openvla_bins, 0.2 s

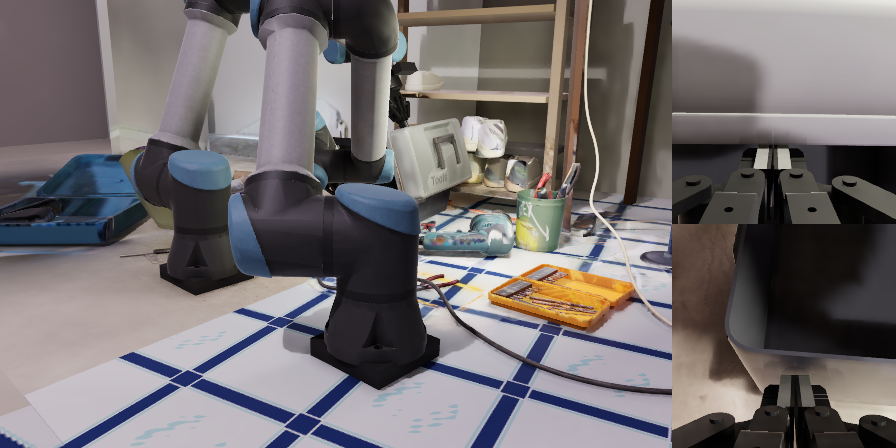R 30 -66 1527, 34 58 74, 86 13 -49, 1. L 189 -260 1561, 38 93 -2, -56 21 -80, 1. Camera 414, 0 -97 -26

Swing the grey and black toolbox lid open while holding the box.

128 128 128 128 128 128 0 135 127 123 133 126 134 1
